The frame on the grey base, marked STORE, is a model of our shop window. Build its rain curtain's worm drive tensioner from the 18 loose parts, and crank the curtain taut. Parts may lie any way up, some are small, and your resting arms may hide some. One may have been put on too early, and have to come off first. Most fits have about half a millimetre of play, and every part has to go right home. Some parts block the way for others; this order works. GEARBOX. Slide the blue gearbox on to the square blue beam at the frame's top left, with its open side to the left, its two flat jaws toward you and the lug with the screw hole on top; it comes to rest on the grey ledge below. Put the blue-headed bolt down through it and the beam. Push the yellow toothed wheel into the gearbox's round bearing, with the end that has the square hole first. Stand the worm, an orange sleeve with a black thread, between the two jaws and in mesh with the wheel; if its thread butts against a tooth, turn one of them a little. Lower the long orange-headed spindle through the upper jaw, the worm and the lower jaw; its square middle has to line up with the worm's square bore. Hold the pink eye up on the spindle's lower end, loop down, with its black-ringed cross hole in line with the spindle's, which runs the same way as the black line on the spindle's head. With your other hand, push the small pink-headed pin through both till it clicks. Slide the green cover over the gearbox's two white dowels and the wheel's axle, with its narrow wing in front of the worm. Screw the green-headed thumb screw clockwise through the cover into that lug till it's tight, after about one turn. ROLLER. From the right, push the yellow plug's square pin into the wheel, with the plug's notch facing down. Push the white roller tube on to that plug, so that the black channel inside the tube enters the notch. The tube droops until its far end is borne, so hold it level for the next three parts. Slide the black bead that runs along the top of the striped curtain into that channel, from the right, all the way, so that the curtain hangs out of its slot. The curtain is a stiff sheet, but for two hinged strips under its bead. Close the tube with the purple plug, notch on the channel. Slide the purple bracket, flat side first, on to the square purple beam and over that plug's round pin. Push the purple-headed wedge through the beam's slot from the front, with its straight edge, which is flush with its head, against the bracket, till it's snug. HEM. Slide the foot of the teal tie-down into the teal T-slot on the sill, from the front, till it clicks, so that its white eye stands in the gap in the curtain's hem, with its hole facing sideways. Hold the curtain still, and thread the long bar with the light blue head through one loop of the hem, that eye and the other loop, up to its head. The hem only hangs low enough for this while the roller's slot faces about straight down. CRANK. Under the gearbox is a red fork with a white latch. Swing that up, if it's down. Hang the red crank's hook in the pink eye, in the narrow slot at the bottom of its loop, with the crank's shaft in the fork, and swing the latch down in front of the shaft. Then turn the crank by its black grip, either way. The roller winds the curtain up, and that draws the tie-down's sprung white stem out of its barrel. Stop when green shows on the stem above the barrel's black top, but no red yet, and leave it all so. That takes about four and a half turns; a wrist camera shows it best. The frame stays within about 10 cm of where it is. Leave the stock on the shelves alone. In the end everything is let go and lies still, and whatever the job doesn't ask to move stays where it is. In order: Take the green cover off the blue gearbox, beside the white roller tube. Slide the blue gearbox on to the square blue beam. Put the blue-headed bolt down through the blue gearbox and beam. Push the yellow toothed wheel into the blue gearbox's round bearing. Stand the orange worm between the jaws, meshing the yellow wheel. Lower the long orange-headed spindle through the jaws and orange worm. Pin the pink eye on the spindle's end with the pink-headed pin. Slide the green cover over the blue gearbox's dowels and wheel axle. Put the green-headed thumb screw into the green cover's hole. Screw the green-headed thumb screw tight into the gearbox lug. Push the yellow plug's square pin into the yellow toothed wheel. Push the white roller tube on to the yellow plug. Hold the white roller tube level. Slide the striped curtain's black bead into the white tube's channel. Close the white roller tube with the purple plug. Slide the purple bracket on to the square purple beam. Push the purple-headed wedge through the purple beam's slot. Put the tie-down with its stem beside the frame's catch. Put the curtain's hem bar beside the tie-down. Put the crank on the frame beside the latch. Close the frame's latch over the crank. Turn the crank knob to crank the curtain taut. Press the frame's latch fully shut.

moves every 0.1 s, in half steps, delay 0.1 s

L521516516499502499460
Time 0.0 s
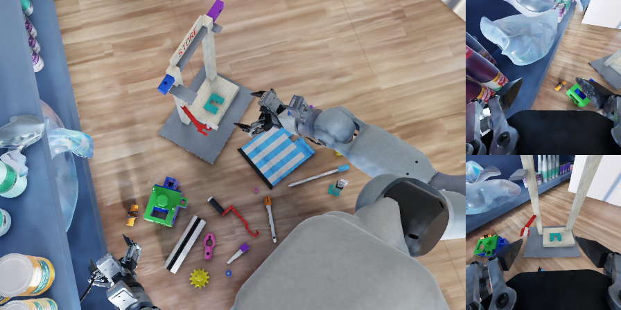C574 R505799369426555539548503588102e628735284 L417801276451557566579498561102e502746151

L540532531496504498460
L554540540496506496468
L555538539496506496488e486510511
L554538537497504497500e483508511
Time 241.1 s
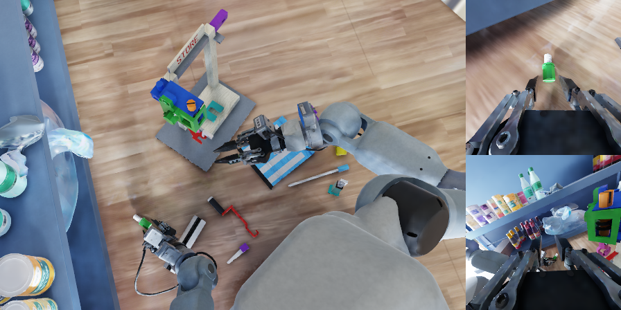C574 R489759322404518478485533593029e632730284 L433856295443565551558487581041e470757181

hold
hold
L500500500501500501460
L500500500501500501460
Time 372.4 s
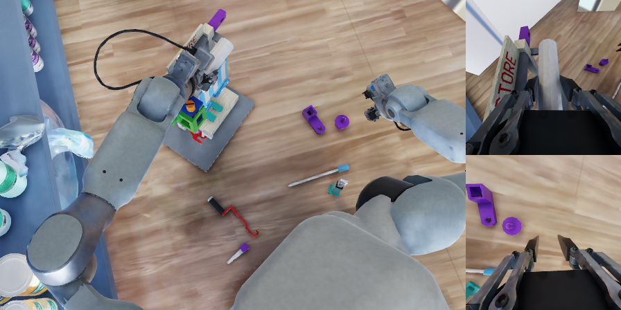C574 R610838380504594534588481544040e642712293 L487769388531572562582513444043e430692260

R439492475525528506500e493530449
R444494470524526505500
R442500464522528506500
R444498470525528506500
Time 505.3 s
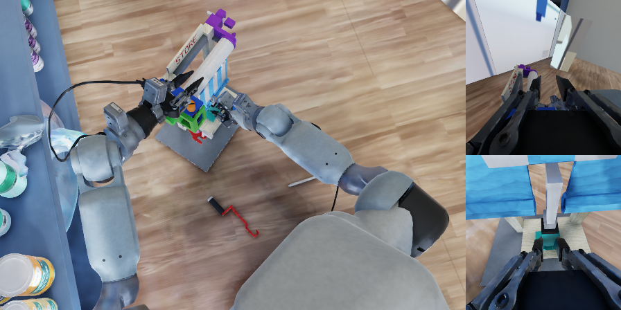C574 R483839385442570541558500581022e588757294 L482740367566522572575479438030e448745227

R500500500
hold
R510500493
R510500493
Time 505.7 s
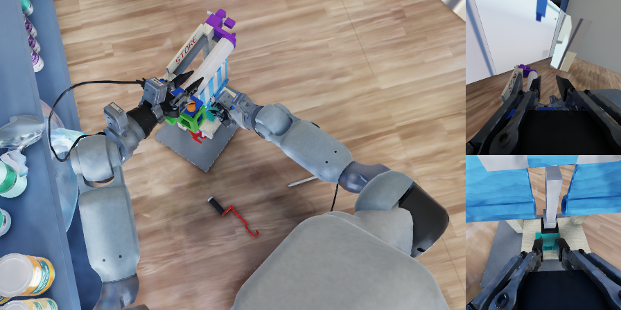C574 R484839385442571541558499581022e589756295 L482740367566522572575479438030e448745227

R506500497e503502492
hold
hold
hold
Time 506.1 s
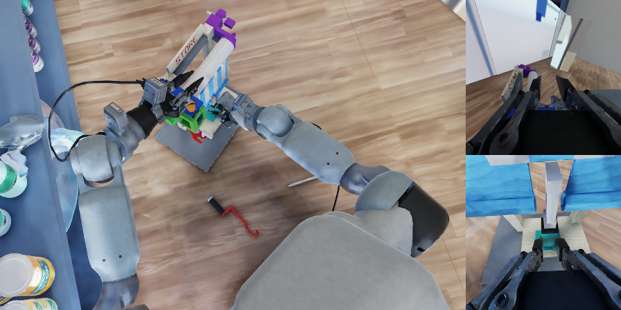C574 R484839385442571541558499582022e589757294 L482740367566522572575479438030e448745227

hold
R499500501
R497498503
R494498503
R493500504
R491500505
R491500505
R494500503
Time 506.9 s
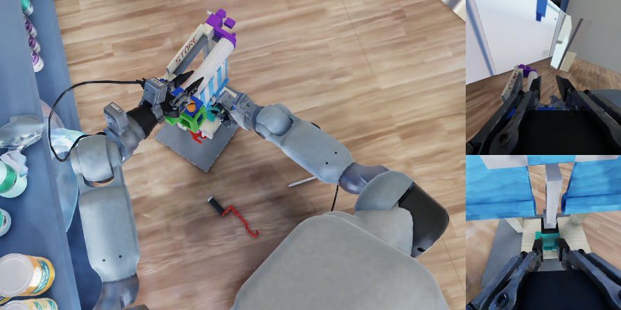C574 R483839385442570541558500581022e588757295 L482740367566522572575479438030e448745227

hold
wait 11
R501500499500500500514
R504500496500500500512
R503500497500500500510
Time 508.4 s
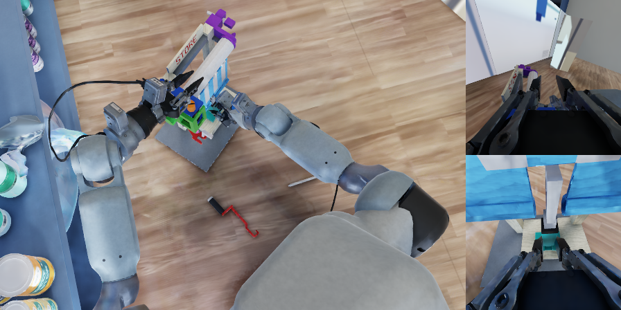C574 R484840385443571541558500581030e588757295 L482740367566522572575479438030e448745227

R497494500
R493492501
R493492501
R492492500
R492492500
R493494501
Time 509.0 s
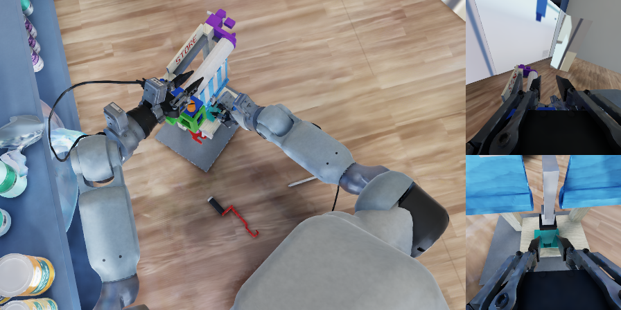C574 R484840385443571541558500581032e589757294 L482740367566522572575479438030e448745227

R494496500
R496498498
hold
hold
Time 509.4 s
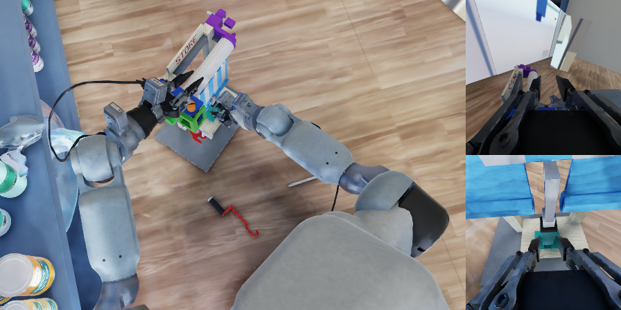C574 R484840385443571541558500581032e590756294 L482740367566522572575479438030e448745227

hold
R513482491499500501512
R526464481499500501512
R539454477500500500508
R538454476
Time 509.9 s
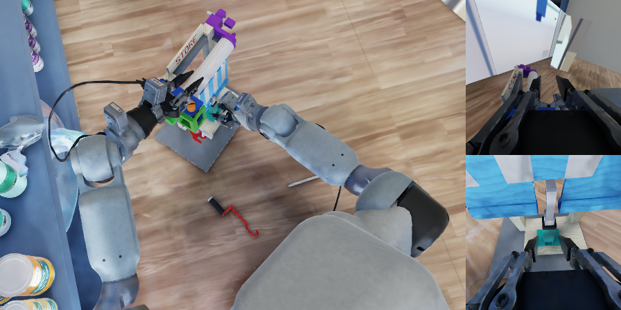C574 R488834382442571540558501581043e595755293 L482740367566522572575479438030e448745227

R543460470500488489500
R549468468498476480500
R556474469501474480500e575450548
R562482467501478483500e577444541
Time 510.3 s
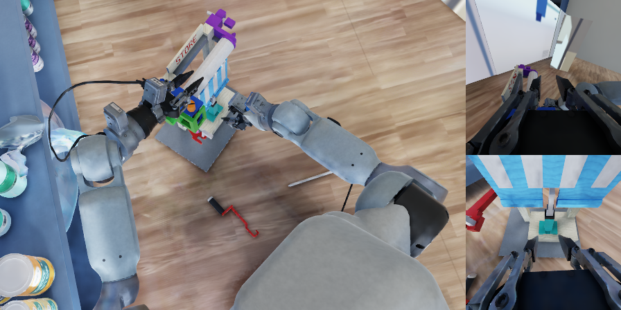C574 R497827376444576533548496588043e606749295 L482740367566522572575479438030e448745227

R563494462498480483500
R563496465498482486500
R566496468498484486500
R570498467499486484500
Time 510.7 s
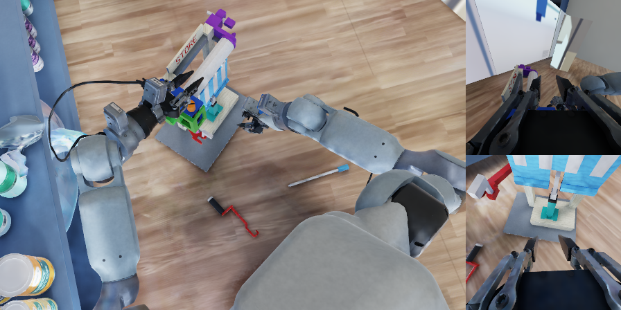C574 R510826369449582525535493593043e619738301 L482740367566522572575479438030e448745227

R570496470500486486500e557434526
R572500468499486487500e556428530
R574504471499486487500
R573506467499486487500
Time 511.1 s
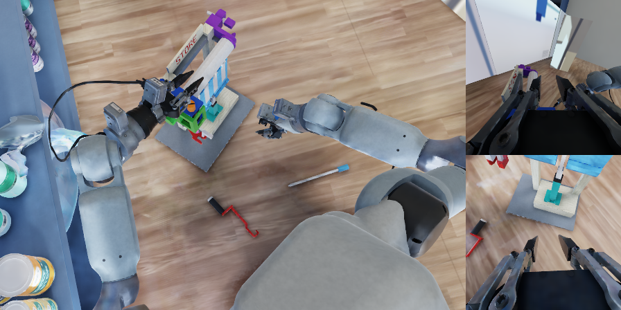C574 R523825363454587520525491596043e629726305 L482740367566522572575479438030e448745227

R573504470499486487500
R572504471499488487500
R573504473499488487500e530430524
R574506471499488487500e527426529
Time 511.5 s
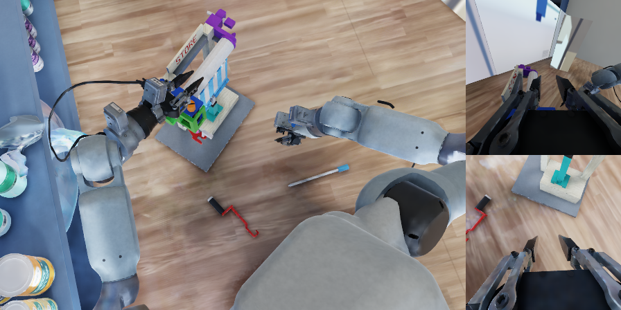C574 R537826357460590515516491598043e636715307 L482740367566522572575479438030e448745227

R574508474500488486500
R573510470498488486500
R573508473499488487500
R574508474499488487500
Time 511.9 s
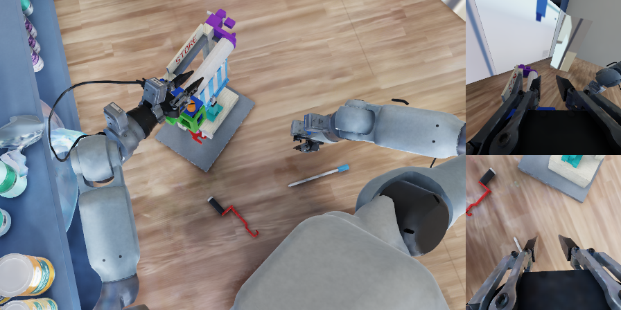C574 R551827352467594512506490599043e640702311 L482740367566522572575479438030e448745227

R574512471498488486500e508444520
R574514474498486486500e503446524
R573514475499486487500
R576516476499488484500
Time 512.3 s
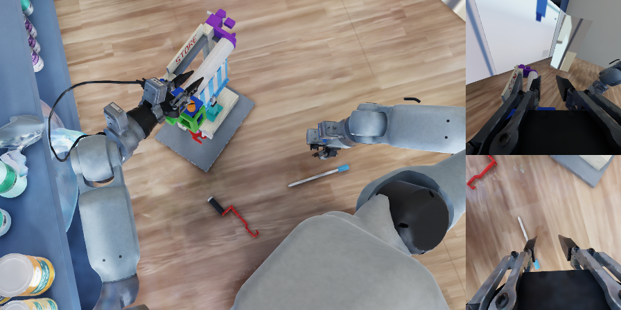C574 R564830347474596508496491600043e641693314 L482740367566522572575479438030e448745227

R576518476498488483500
R573518478499486484500
R570522481498486483500
R563524482498488483500
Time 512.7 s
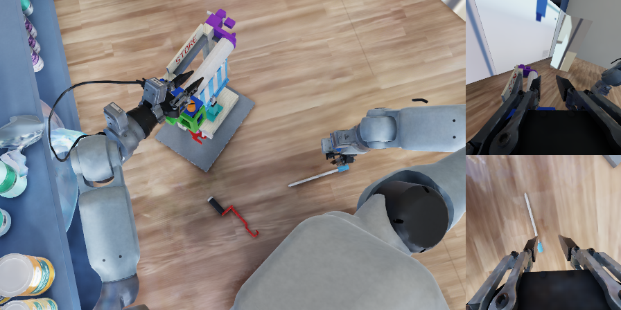C574 R578833342484599504486493599043e641688317 L482740367566522572575479438030e448745227

R551522487499488484500
R540518490499490487500e486492526
R526510495499494493500e488492522
R520512501499494493500
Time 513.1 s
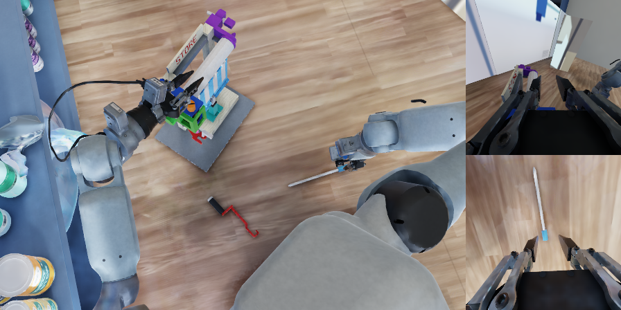C574 R586837339492600502479496598043e639687320 L482740367566522572575479438030e448745227

R518516499499492490500
R516516502499492490500
R511512503500494492500
R511512503502494493500
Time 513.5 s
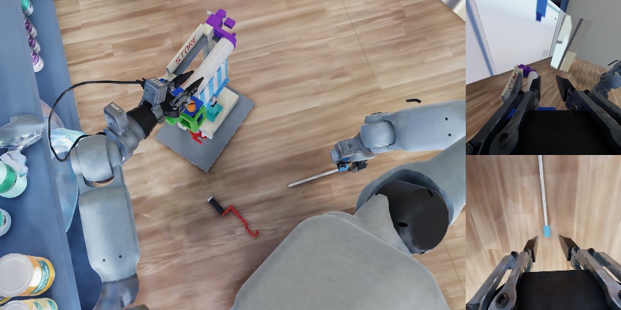C574 R589839339498600501474498597043e638689322 L482740367566522572575479438030e448745227

R510512499500494494500
R511512500499496493500
R510510502500498494500
R503504503
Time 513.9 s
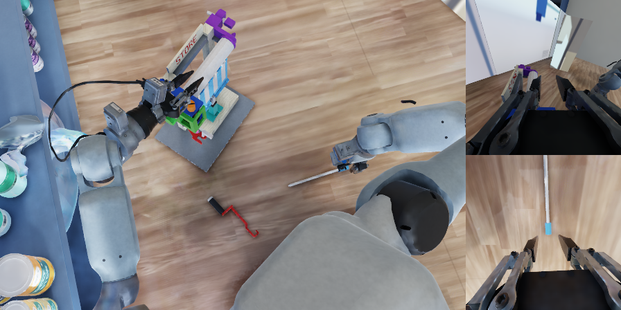C574 R590841339502600501471500596043e637691322 L482740367566522572575479438030e448745227

hold
hold
hold
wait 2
R501524504500498500489
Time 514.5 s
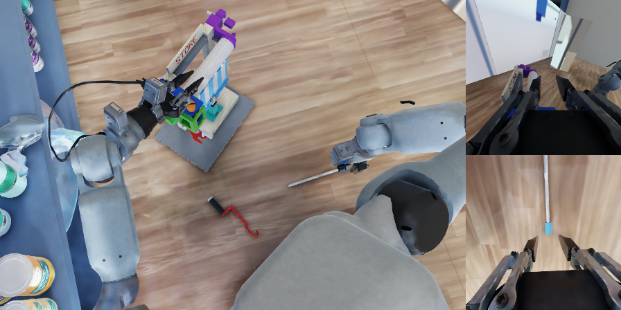C574 R591841339502600501471500596043e637693321 L482740367566522572575479438030e448745227

R501544504499498499489
R501546501497500500491
R500536506
R501530504
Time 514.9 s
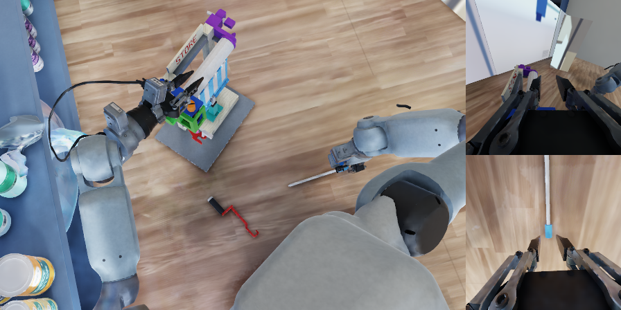C574 R591849340502600500469500595032e637700318 L482740367566522572575479438030e448745227

R501526499
R501514499
R503512500
R501514499
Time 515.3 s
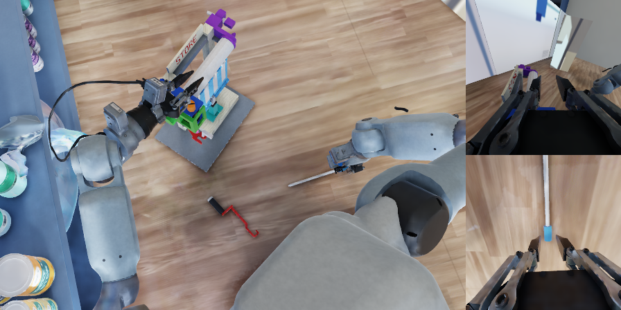C574 R591853340502600501469500595032e636704317 L482740367566522572575479438030e448745227

R502516496
R501516499
R501516499
R501512499
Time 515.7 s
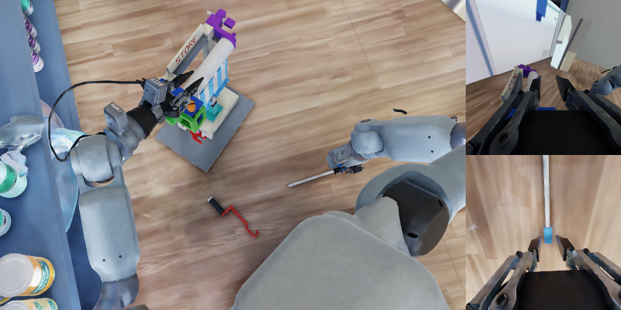C574 R591856340502600501470500595032e636706316 L482740367566522572575479438030e448745227

R501506499
hold
hold
hold
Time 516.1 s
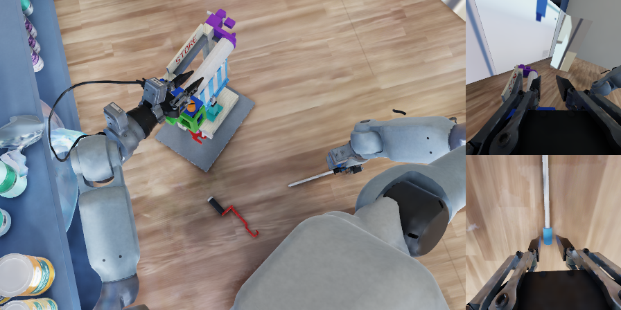C574 R591856340502600500470500595032e636707316 L482740367566522572575479438030e448745227

R500500497500500500468
R500500497500500500468
R501500499500500500478
R500500500500500500484
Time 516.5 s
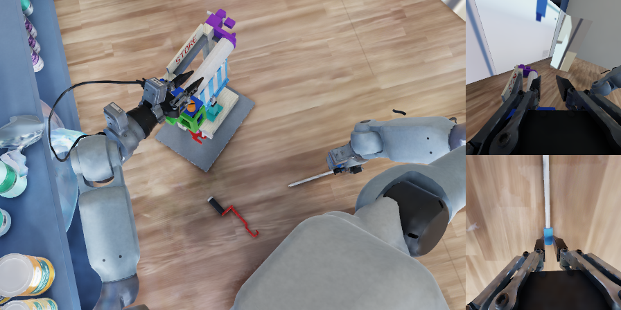C574 R591856340502600500470500595017e636707316 L482740367566522572575479438030e449746226

R500500500500500500484
R500500500500500500484
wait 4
R500486500 L516492493499490487500
R500470500 L530484485498480477500
R500460503 L549488479495476472500e561548445
R497460503 L549488482495476472500e561542445
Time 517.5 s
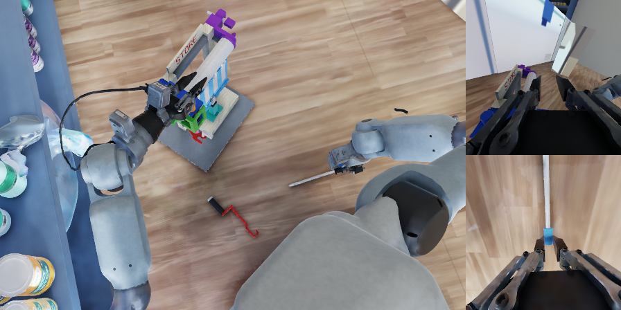C574 R591852339503600500470501595017e637702317 L485738366559516579579467448030e457752221

R487456518511494509490 L557510482492476477500
R473452536522486518490 L566522485491474476500
R470458544521486516490 L564532486495478483500e569528451
R469468549515488513490 L556542489496484490500e535514453
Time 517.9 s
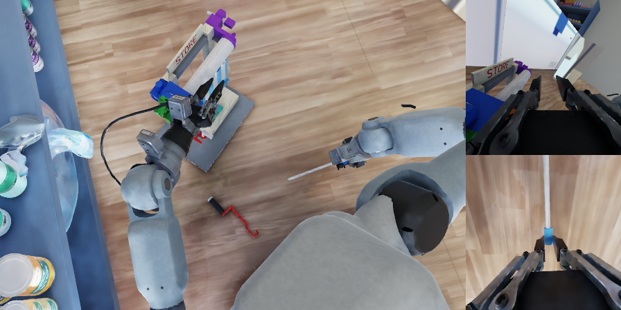C574 R587844345493599511464487592017e638694320 L496742364545512588581453465030e472759212

R464470561515490510490 L556556489494486497500
R479480542511494506490 L540534493497492497500
R478484540508494506490 L538534491500498503500e486500480
R473482550507492507490 L531546495501496510500e468496481
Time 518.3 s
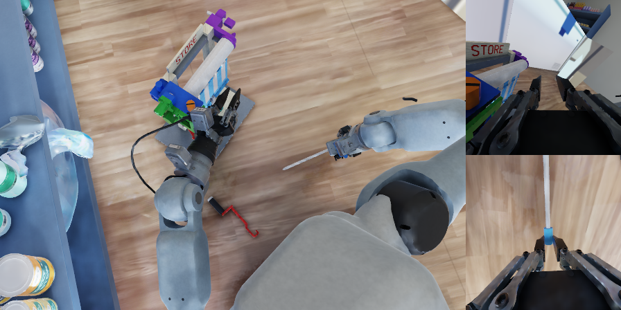C574 R582840354487597518460478589017e637690322 L503750363539513591583452472030e477761206

R465476571511492509490 L547568492498496513500
R476484550508496506490 L534542495500498506500
R477486546507496504490 L531546492503500509500e478496491
R471484557508494506490 L530552494504498516500e468494495
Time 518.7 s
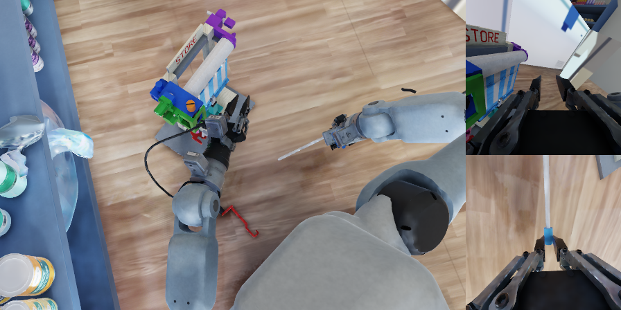C574 R577837364482596522458472586017e636690324 L509759362535514593587458473030e474760203

R465480571511492506490 L540574490501500521500
R477486546507496504490 L530544494501502513500
R476488545507496504490 L524548494502502511500
R471486554507494504490 L526556492505502517500e483496502
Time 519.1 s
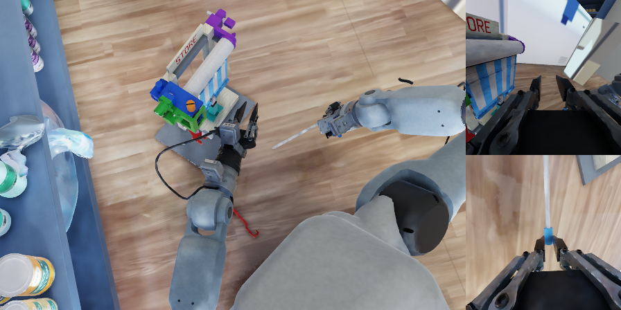C574 R572834374477594527455465582017e635692325 L514768361533515593591469473030e471760202

R464482572508494506490 L537576487504502521500e481496504
R477488549507496504490 L524550491501502516500
R477490546507496504490 L524548491502502514500
R471488551505494506490 L524554491505502520500
